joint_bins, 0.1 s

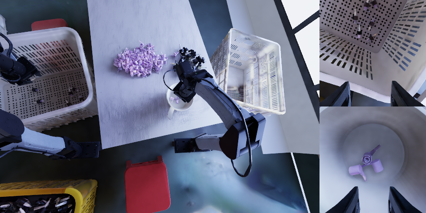R joints 20 89 64 -62 7 62, 268 -235 510, 10 -8 -99, -67 -74 0, 32. L joints 25 101 89 -67 0 -20, 331 467 562, 16 8 -98, 71 -70 5, 44. Camera 29 -15 1157, 26 -15 -95, -4 -99 14

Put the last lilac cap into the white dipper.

120 123 131 126 124 121 85 128 128 128 128 128 128 116
